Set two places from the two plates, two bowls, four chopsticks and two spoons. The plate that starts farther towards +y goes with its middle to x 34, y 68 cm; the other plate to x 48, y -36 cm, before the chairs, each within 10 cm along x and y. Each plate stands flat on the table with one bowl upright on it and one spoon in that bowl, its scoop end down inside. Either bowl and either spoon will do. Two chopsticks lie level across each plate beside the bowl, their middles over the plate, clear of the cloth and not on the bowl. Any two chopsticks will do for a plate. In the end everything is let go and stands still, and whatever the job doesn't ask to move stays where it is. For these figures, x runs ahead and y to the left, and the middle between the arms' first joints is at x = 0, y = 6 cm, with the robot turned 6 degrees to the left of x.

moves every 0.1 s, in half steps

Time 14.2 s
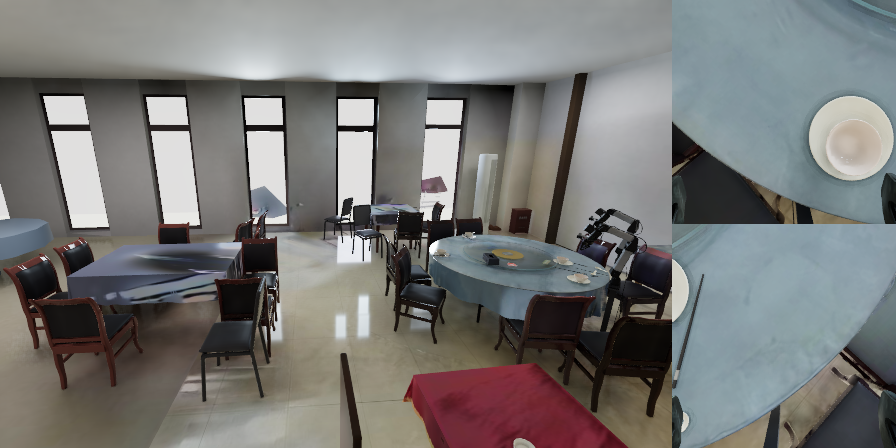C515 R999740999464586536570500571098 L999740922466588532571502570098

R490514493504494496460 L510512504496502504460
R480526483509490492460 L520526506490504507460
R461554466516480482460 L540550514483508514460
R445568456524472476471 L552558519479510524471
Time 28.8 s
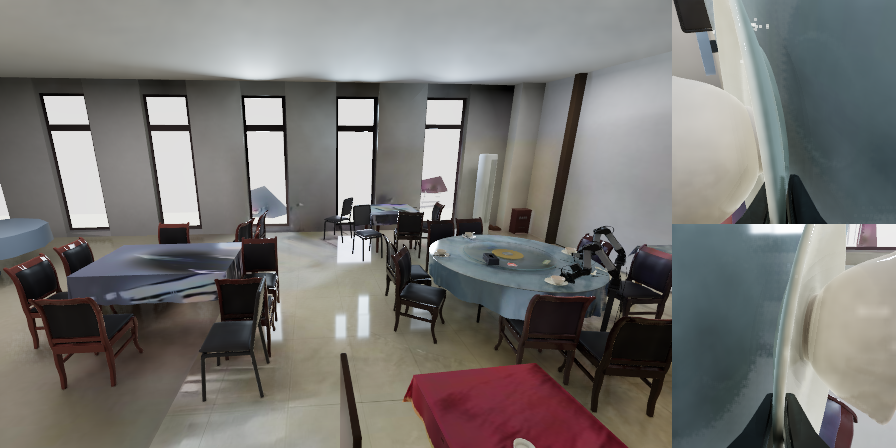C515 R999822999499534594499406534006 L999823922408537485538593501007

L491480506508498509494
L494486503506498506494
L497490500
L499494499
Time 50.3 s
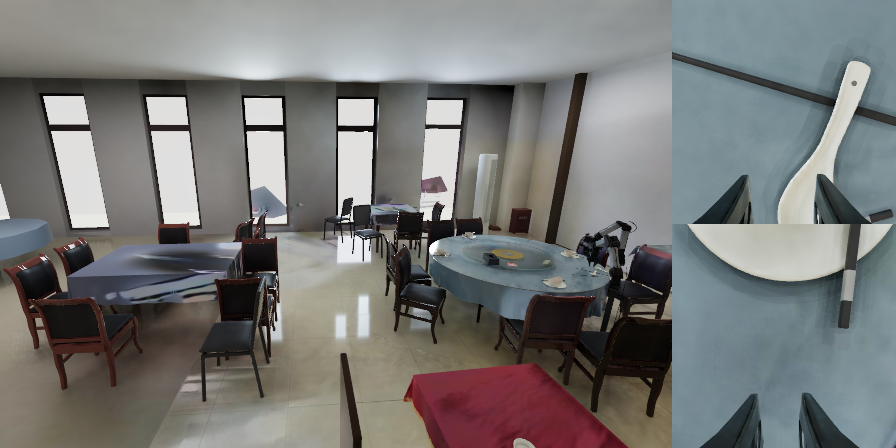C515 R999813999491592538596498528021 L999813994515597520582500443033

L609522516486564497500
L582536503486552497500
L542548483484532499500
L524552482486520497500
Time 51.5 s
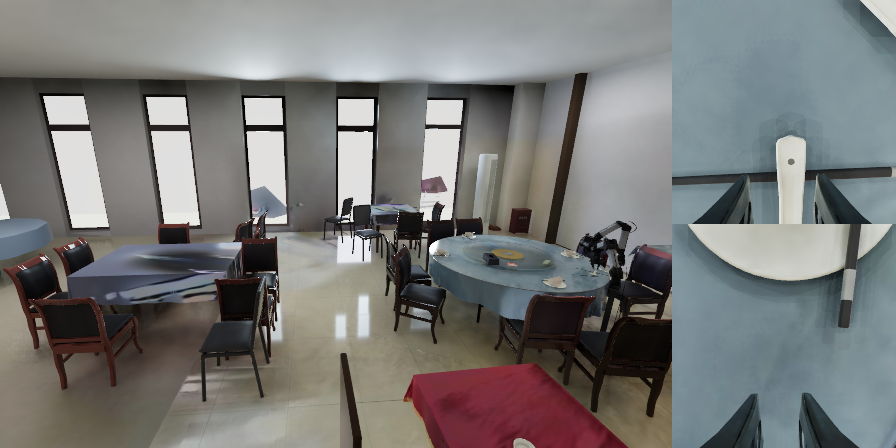C515 R999813999491592538596498528021 L999822996519598510564495424033

L506500497
hold
hold
hold
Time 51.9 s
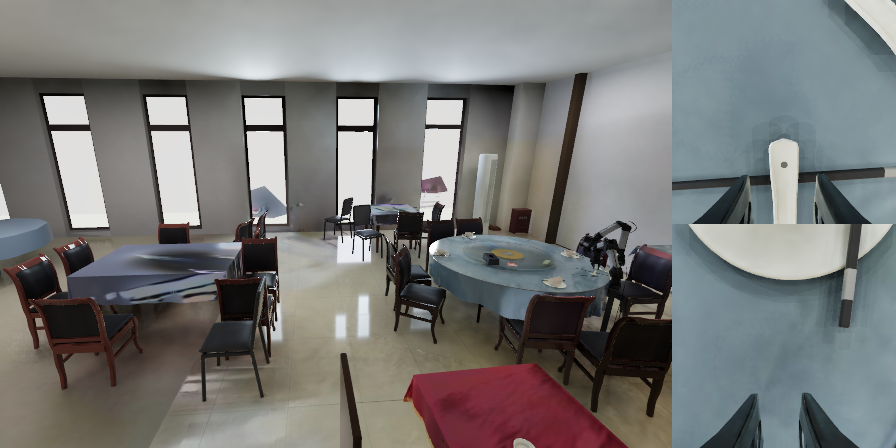C515 R999813999491592538596498528021 L999822996520598509563494423033

hold
hold
R499502482497502500511 L493484499501496501500
R497502466494504497511 L487468496501494501500
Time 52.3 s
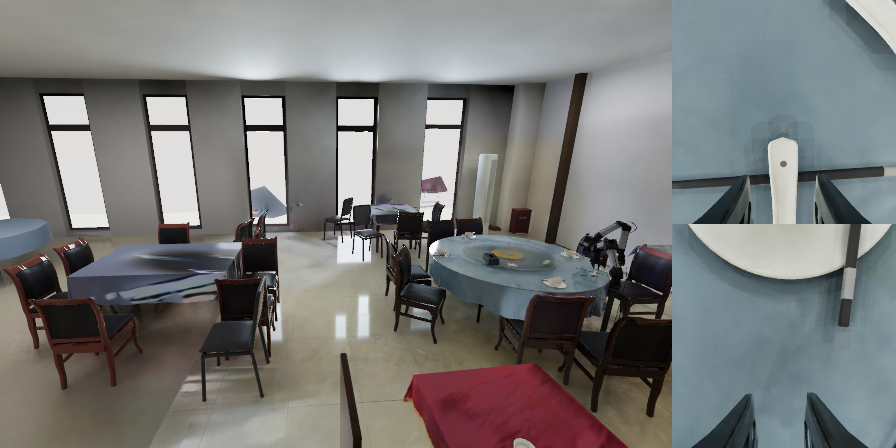C515 R999813999491592537596498528029 L999822996520598508563494423033

R496504431489510497506 L456456481504480504500
R495504401483514494500 L428444470507468507500
R495504373479522493500 L390438454513448510500
R499502357475530491500 L364430463523434511500
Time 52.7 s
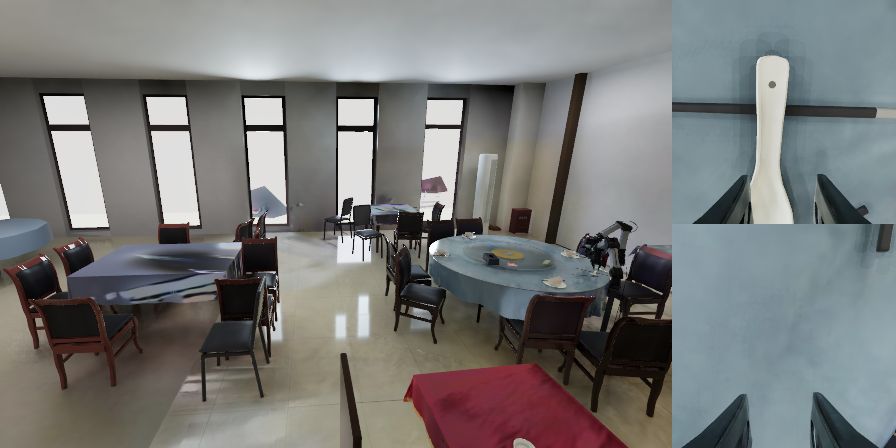C515 R999814999494595530596498528032 L999819985515599506573494432033

R502504346473534490500 L347438466527424513500
R510508343470538487500 L343446470527422516500
R515512342469542486500 L345456466525420517500
R516510343469542486500 L343460461523420520500
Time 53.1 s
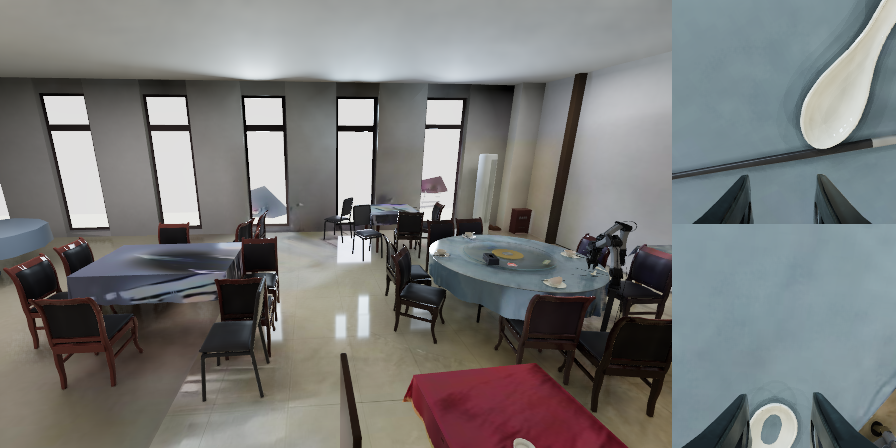C515 R999814999499599517598498519032 L999813976503599515592503462033

R513508343469542486500 L342460454520420523500
R512506342468542487500 L339458451518420524500
R510506352470540487500 L338460444515422524500
R512506359472540489500 L336462437513422527500
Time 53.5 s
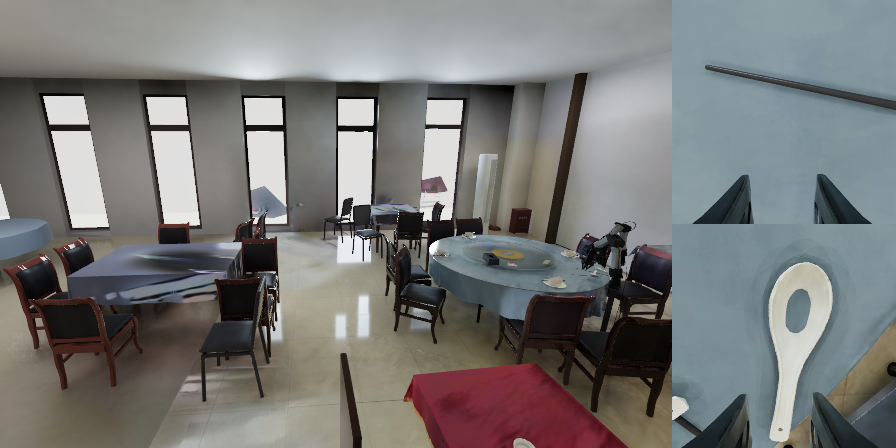C515 R999815999503600501600496507032 L999809967488598518599513499033

R513518391477534489500 L336464432510422527500
R512532418482528490500 L339466426504422527500
R509542455490522493500 L339468417500424525500
R507546476494514494500 L339470412494424525500
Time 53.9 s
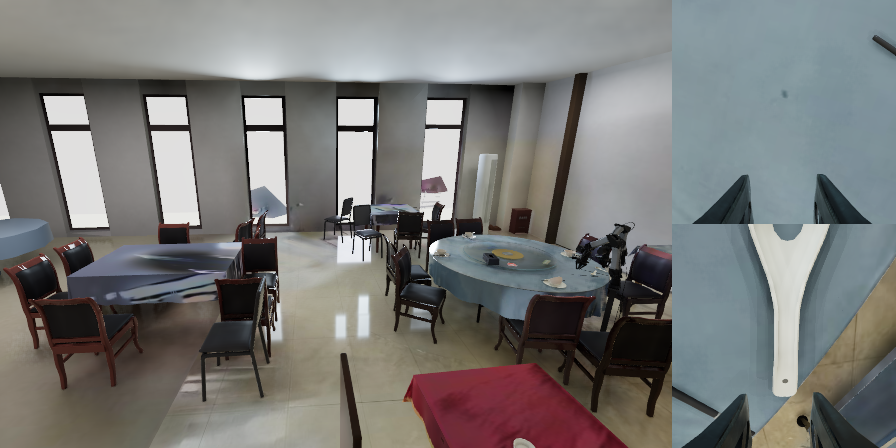C515 R999819995506599492600493497032 L999806958473596511591521536033

R509532489497510497500 L340468408491424525500
R514522497500506497500 L345464409491426525500
R517512500501504496500 L343460416491426525500
R517510500501504496500 L343464416489426525500
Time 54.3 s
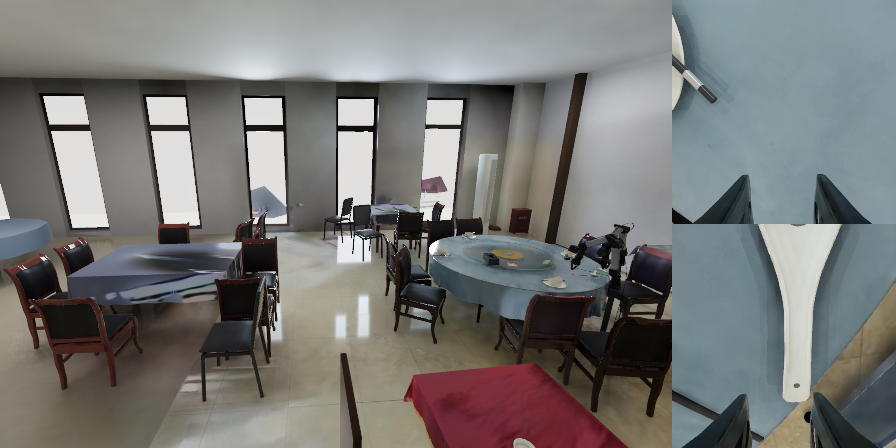C515 R999822994505599490600495495032 L999802946464593496569529566033

R521510501501502493500 L346472410482426521500
R521510501501502493500 L352472405479426518500
R520508503503502494500 L356470403477428517500
R516506501 L359468401476426515500
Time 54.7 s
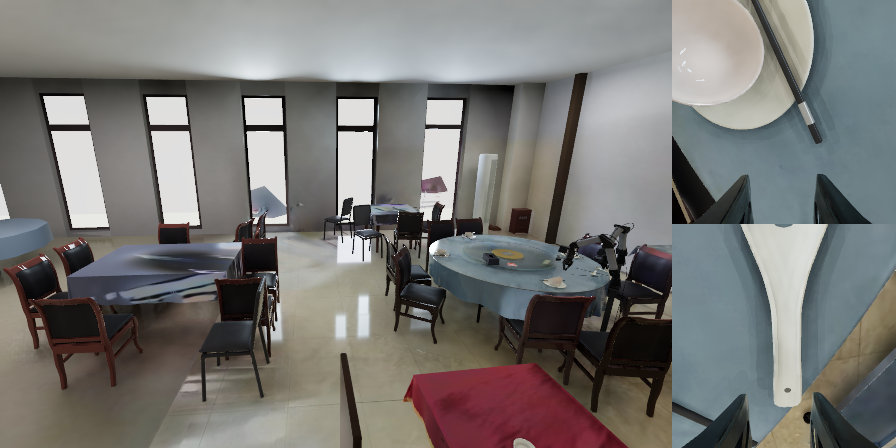C515 R999823994506599491600493494032 L999799936464590476538537585033

R510502501 L369470402475430514500
L382472403475432511500
L417496408477450508500
L445518414480464506500
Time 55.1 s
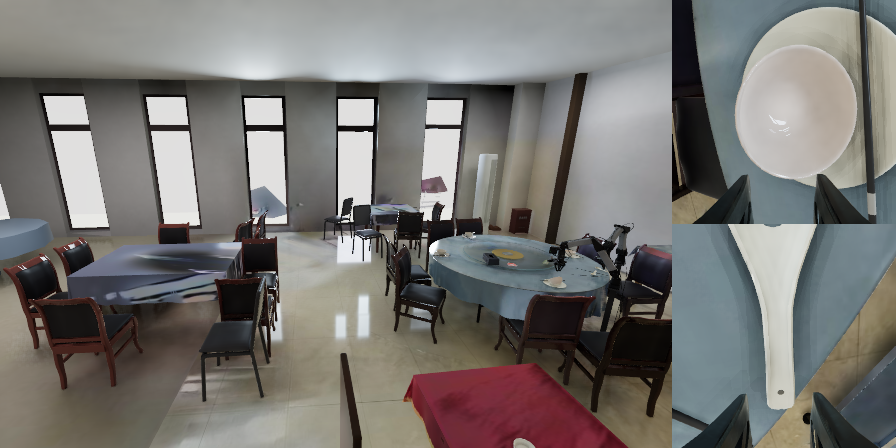C515 R999823994507599491599492493032 L999798925471587461509543590033

L476532425483478503500
L482534442484488504500
L489520463489494506500
L493510473490496507500
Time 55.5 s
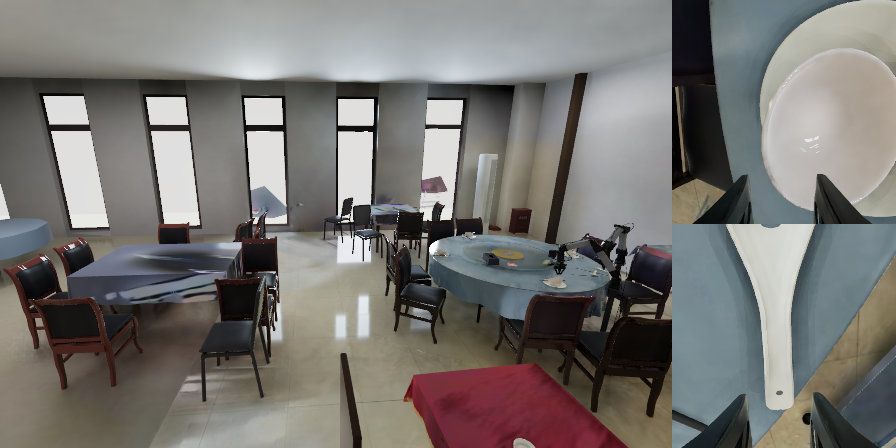C515 R999823994507599491599492493032 L999803919475586457504546589033

L493502479490496507500
L496502479490498507500
L497502477489498506500
L497502477489498506500
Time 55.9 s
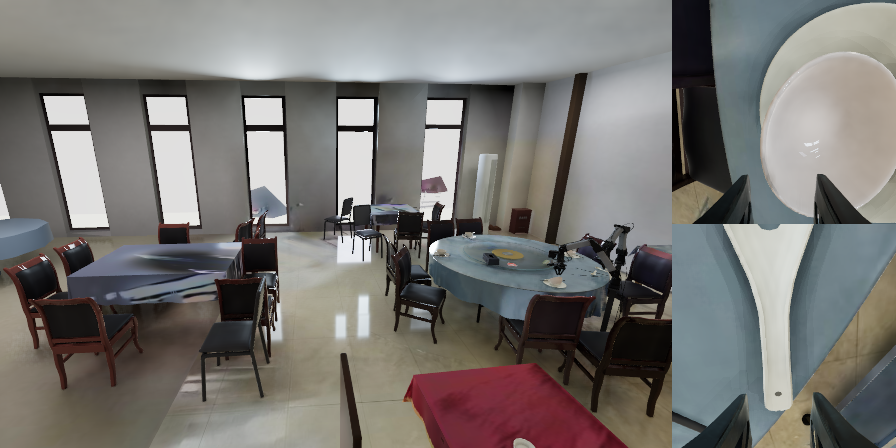C515 R999823994508599491599492493032 L999803918474586456504547588033

L497496480490498504500
L497496489494498503500
L499496493
L501498496
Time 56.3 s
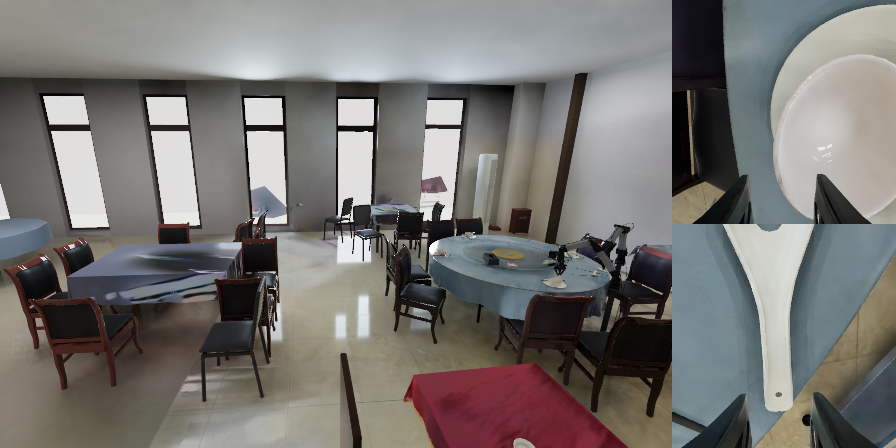C515 R999823994507599492599492493032 L999803917472584453503550586033

hold
hold
hold
hold
hold
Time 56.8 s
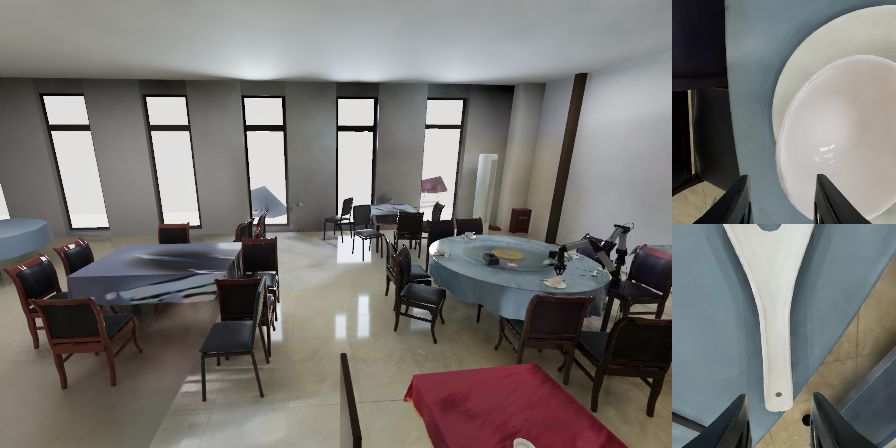C515 R999823994508599492599492493032 L999803917472583452503550586033

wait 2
R499512499 L497510494
R500524497 L494520489
R499536496500498500500 L490532482
R496546493 L483540480
R494542491 L482538487
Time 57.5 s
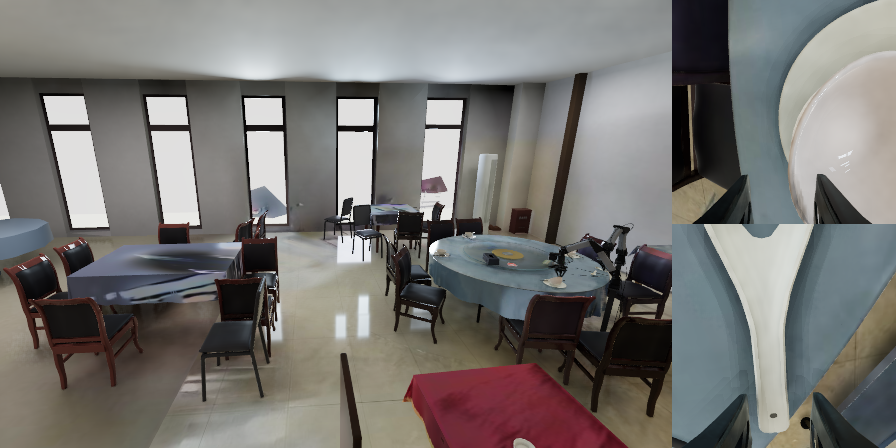C515 R999827994509599492599491493032 L999807913474583451501551586033

R492536491 L480534494
R492528491 L482532499501506501500
R490526493 L484532499
R494522494 L489524500
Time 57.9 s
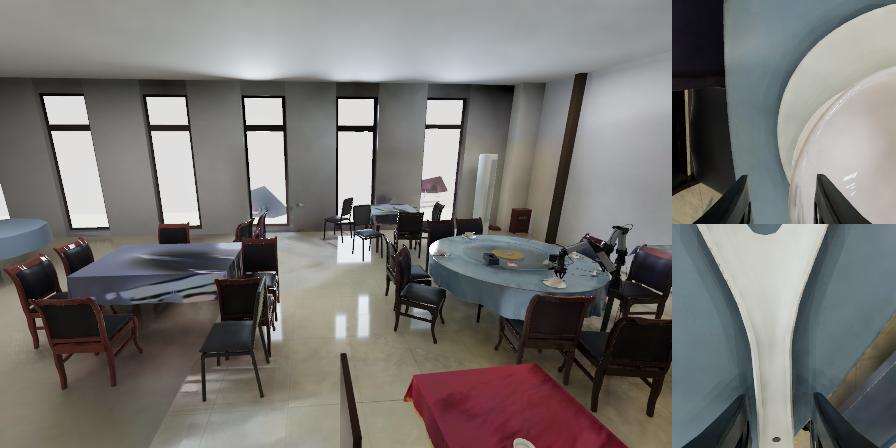C515 R999830994508599492599491494032 L999810911473583452501550587033

R496516496 L490518501
R496512496 L493512504
R497510497 L494512506
R497510497 L496512504
